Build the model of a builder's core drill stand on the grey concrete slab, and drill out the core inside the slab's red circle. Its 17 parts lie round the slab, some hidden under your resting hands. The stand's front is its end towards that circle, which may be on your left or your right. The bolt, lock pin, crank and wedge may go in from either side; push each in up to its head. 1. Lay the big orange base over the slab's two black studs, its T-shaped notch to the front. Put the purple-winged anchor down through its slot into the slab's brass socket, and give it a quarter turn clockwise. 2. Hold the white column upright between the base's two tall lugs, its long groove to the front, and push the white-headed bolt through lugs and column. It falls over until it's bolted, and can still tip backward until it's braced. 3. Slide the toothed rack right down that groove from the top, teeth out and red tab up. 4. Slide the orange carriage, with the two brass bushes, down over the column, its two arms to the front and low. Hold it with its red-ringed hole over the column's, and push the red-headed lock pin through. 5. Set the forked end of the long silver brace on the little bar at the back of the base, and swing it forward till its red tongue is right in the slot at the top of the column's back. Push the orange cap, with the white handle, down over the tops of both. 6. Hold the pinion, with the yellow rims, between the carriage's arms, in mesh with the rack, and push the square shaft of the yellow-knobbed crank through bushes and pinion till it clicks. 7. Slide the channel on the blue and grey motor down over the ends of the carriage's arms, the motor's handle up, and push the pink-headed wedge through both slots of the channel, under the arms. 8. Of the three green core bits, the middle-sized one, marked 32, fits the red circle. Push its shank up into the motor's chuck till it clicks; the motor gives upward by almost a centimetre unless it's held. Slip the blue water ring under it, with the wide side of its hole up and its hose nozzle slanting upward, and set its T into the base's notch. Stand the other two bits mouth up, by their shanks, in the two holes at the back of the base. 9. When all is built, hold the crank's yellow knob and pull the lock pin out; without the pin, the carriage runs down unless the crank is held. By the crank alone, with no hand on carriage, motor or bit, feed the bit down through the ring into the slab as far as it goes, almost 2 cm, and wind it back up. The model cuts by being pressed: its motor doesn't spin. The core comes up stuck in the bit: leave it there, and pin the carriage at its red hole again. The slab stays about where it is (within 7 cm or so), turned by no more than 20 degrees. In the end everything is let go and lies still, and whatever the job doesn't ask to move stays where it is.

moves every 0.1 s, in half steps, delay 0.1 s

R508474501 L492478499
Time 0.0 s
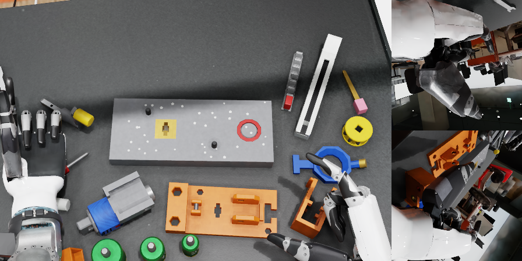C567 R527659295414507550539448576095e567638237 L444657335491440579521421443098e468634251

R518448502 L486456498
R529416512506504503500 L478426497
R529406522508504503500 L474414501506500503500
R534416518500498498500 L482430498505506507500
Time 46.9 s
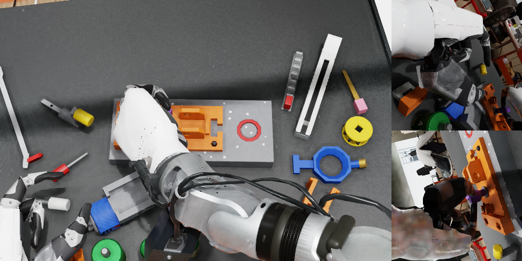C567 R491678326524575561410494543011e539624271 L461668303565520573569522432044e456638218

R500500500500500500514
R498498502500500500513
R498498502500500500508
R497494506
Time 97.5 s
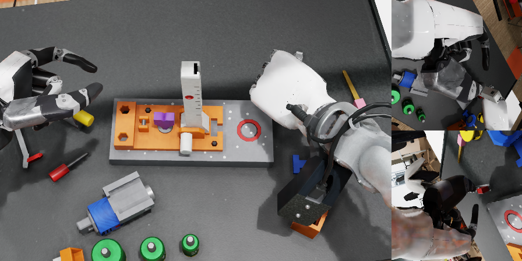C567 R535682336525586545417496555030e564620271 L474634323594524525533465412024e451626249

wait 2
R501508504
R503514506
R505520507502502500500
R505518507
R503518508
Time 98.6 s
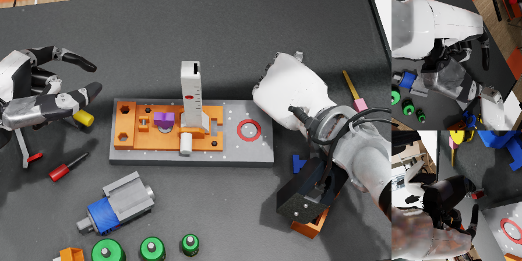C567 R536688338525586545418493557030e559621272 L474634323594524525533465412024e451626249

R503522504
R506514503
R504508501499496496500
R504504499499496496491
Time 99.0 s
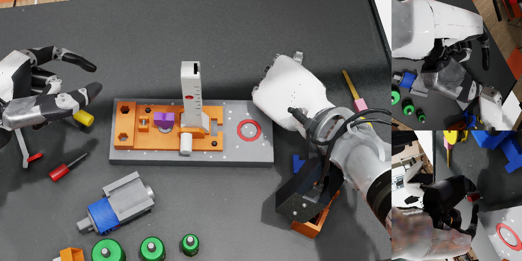C567 R536690339525586545418493557030e555622273 L474634323594524525533465412024e451626249

R498502500499496496491
R496502499
R496500499
hold
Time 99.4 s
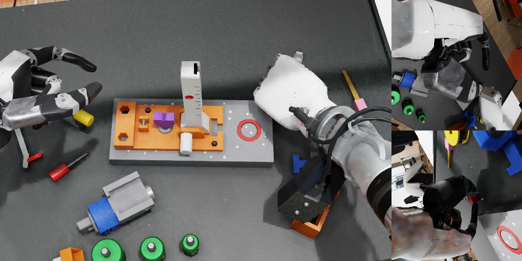C567 R537690339525586545418494557023e555621273 L474634323594524525533465412024e451626249

hold
R498500500500498500480
R500500500500500500480
R500500500500500500494
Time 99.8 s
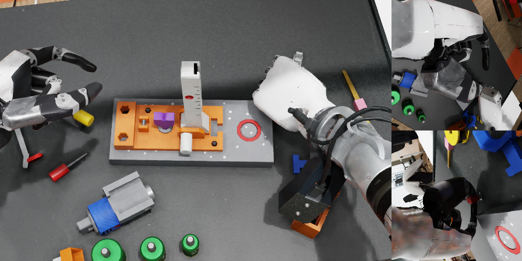C567 R536690339525586545417495556011e555621273 L474634323594524525533465412024e451626249

R500500500500500500494
R500500500500500500494
R500482500
R500464500
R496450499
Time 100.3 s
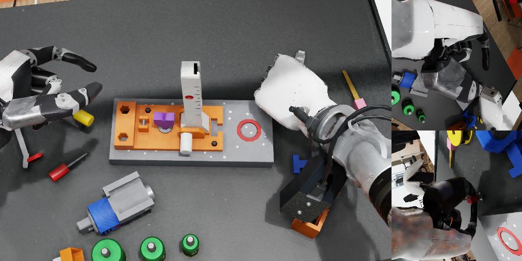C567 R538688339527585545417497555011e557620273 L474634323594524525533465412024e451626249

R486448498
R488466498499502506494
R490484497499502506494
R494496499
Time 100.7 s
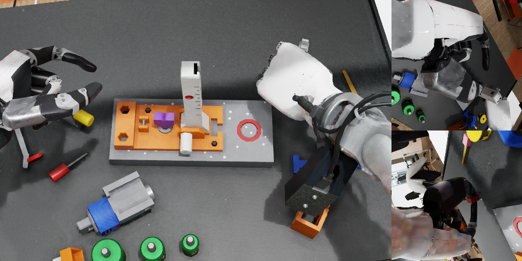C567 R537682339527585546416497555011e563618272 L474634323594524525533465412024e451626249

R498496502
R500496502
R500496502
hold
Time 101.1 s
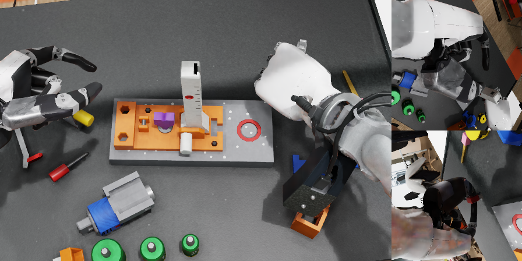C567 R536682339526585545417496555011e563618272 L474634323594524525533465412024e451626249

hold
hold
hold
hold
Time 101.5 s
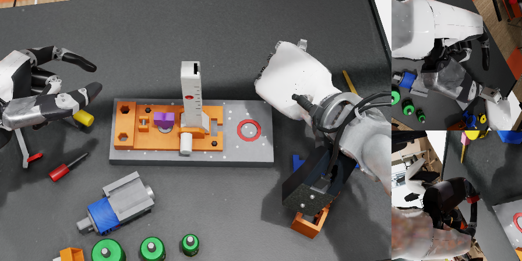C567 R536681339525586545417495556011e564618272 L474634323594524525533465412024e451626249

R496478498493508511494
R493454495485518520494
R485434492478522529494
R471424490478522533494
R467418492477524535494
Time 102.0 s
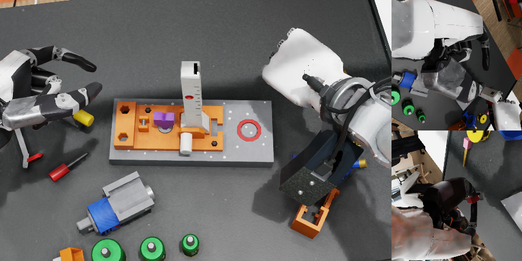C567 R535673337519592533426492567011e566615272 L474634323594524525533465412024e451626249

R465416492477524535494
R467416494479524536494
R469416494479526536494
R470416494479526536494
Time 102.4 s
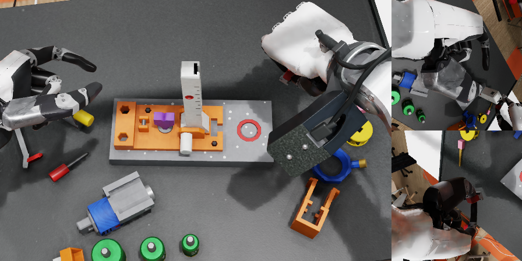C567 R530659336505598517440489579011e567612274 L474634323594524525533465412024e451626249

R469416494479526536494
R470418494479526536494
R469418494480526534494
R467420494479524536494
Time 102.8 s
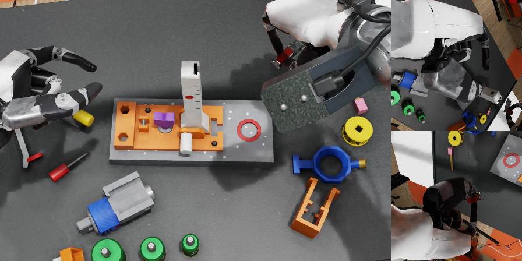C567 R525646335488599505456491590011e566609275 L474634323594524525533465412024e451626249

R465422493481524536494
R467424492479526536494
R467424492480526534494
R465426492480524534494
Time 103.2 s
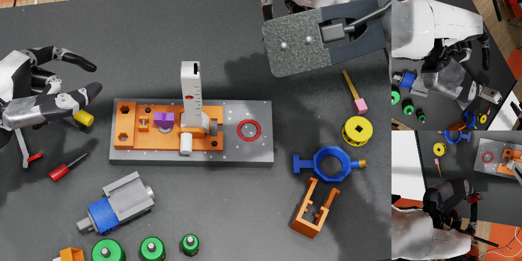C567 R519632334469595495473496596011e564606277 L474634323594524525533465412024e451626249

R465428492482524534494
R463430489479524536494
R463430489479524536494
R459434489479522536494
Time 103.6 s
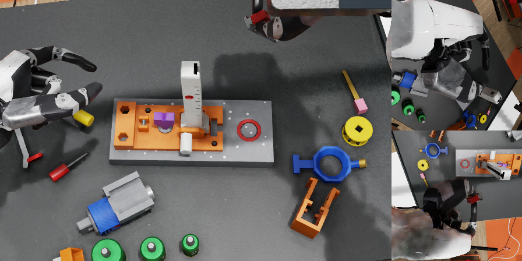C567 R513620333449585490488505599011e561603279 L474634323594524525533465412024e451626249

R459440487479522536494
R456448484479520536494
R456454482479520536494
R460470485482516530494
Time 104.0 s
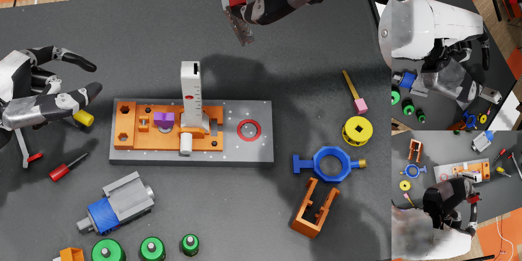C567 R505610331430570487499517598011e557601281 L474634323594524525533465412024e451626249

R469484488485514524494
R477492491490510519494
R483494494494508513494
R489502495495508511494
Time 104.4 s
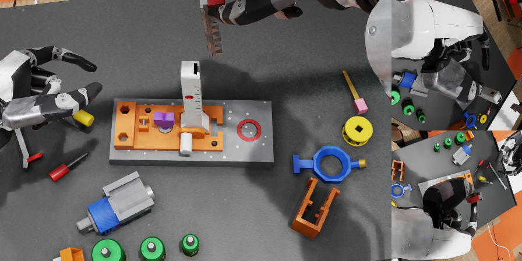C567 R501608329420559487504527596011e555603281 L474634323594524525533465412025e451626249

R490508497495508509494
R490512497495508511494
R492508497497506508494
R494502499
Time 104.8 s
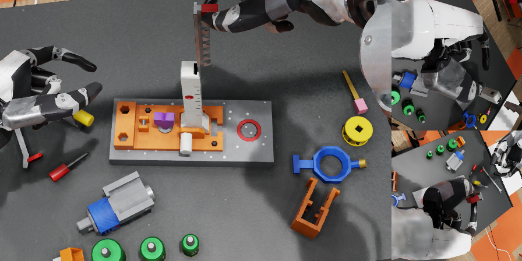C567 R500610329416552488506532594011e554605281 L474634323594524525533465412025e451626249

R496498501
hold
hold
hold
hold
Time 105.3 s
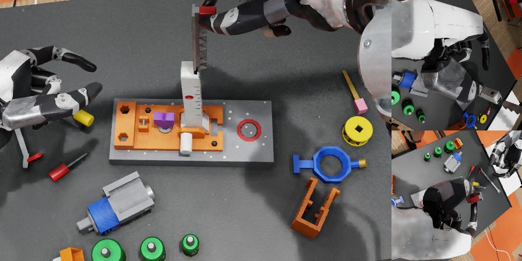C567 R500610329415552488507532594011e554606280 L474634323594524525533465412025e451626249

hold
hold
hold
hold
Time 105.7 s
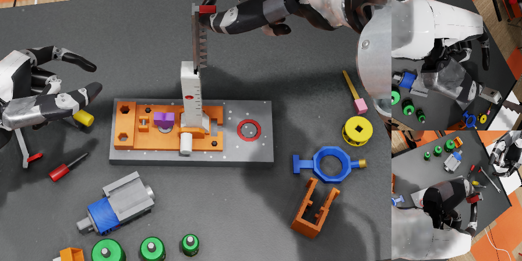C567 R500610329416552489507531595011e554607280 L474634323594524525533465412025e451626249

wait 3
R500504500
R500510500504500501494
R500514500506500499494
R502516500
R504508502
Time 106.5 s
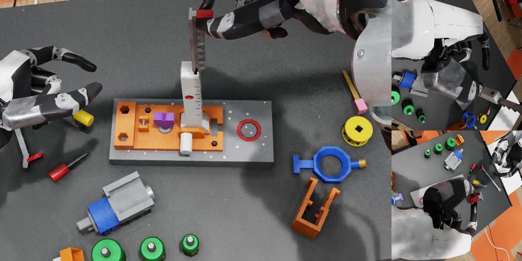C567 R499611329416554490507528596011e554608280 L474634323594524525533465412025e451626249

R502504500
hold
hold
R504504501
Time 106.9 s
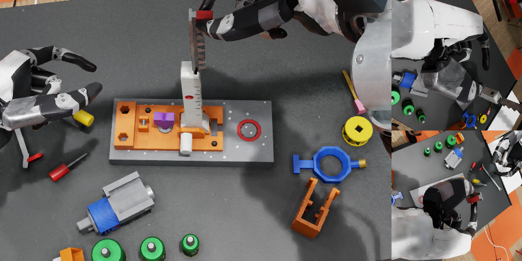C567 R499612328416554490506527596011e554609280 L474634323594524525533465412025e451626249

R504504501
hold
hold
hold
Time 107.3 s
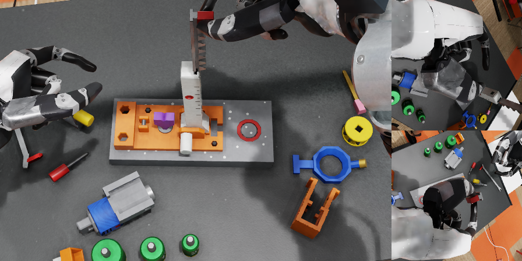C567 R499612329416553490507528596011e554609280 L474634323594524525533465412025e451626249

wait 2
R502502500502500498494
R502506500
R500506500
hold
